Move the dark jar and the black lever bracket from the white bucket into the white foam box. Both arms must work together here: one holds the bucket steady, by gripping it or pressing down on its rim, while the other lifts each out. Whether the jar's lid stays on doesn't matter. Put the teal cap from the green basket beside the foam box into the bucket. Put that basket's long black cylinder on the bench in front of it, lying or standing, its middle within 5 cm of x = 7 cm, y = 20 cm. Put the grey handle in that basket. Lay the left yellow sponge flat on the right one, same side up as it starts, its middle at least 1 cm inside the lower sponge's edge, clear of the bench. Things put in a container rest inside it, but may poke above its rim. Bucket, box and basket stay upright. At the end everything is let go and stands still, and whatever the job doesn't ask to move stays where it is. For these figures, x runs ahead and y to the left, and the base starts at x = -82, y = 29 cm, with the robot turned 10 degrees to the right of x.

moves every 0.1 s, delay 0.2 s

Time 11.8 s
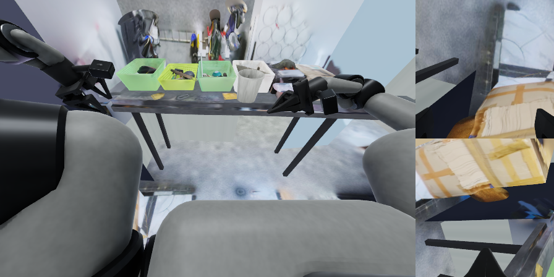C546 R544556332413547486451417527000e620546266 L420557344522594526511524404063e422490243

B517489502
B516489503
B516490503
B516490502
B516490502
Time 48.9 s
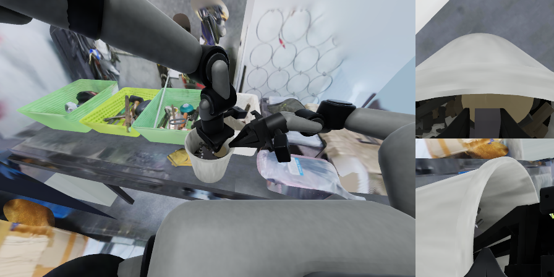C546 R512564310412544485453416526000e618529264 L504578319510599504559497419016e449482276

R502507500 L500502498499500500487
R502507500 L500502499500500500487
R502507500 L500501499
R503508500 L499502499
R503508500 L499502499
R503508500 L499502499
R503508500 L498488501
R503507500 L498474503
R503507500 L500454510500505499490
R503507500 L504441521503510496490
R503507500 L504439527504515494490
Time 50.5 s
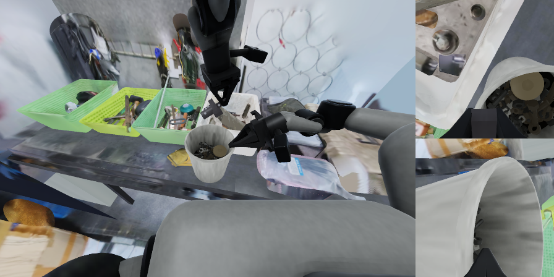C546 R512564310412544485453416526000e618529264 L510546336524597507521502402014e442483275

R503507500 L507557530505520493490e486539531
R503507500 L505561524505516494490e488542530
R503507500 L506556511502509496490
R502507500 L504547505
R502507500 L502532503
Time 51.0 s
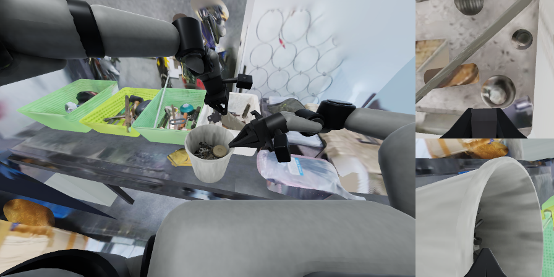C546 R512564310412544485453416526000e618529264 L514569352538592505482513402014e436499287

R503507500 L502524503
R503507500 L501516502
R503507500 L501510502
R503507500 L501505501
R502507501 L501503502
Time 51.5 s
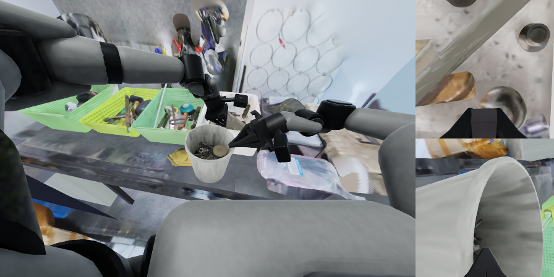C546 R512564310412544485453416526000e618529264 L514582353539592505481513403014e436506292

R502507500 L501500502501499499514
R503508500 L501499502501499499513
R503508500 L501499501500500499511
R503508500
R503507500
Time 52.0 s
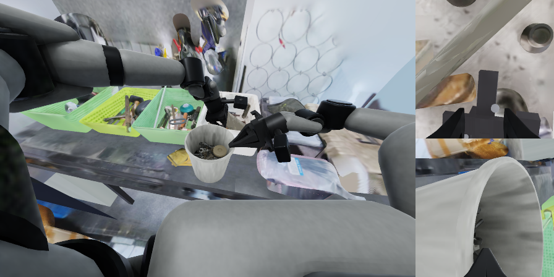C546 R512564310412544485453416526000e618529264 L514584353539592505481514403024e436507292

R503507500
R503507500
R502507500
R502507501
R503507500
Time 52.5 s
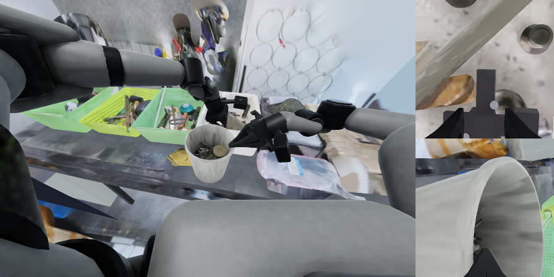C546 R512564310412544485453416526000e618529264 L515584353539592505481514403025e436506292

R503507500
R503507500 L500486500
R503507500 L499473499
R503506500 L497454491499496500500
R502506501 L494441484500492499500
R502506501 L489440473499489498535
R503507500 L484443468498486498535
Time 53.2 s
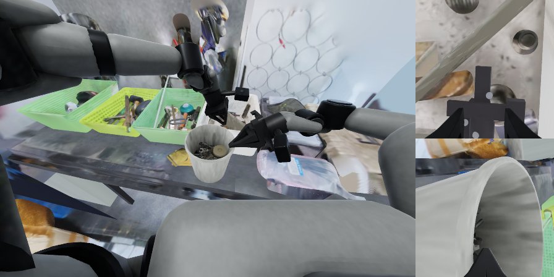C546 R512564310412544485453416526000e618529264 L514573351540591505485512402025e434502287

R503508500500501497500 L478461457497481497521
R503508500 L476475449497477496500e475489447
R502507499 L476495449495479496500e477497452
R503507500 L477507457496482496500
R503507500 L483510470497486497500
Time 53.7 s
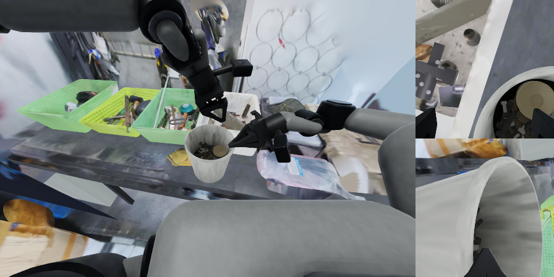C546 R511564310411544485454415526000e618529264 L506553330544589512515506401059e426491266

R503507500 L488510476498490498500
R503507499 L492506486499494499500
R503507499 L495505488499496500500
R503507499 L498500495e505493489
R503507500 L500500495e506492490
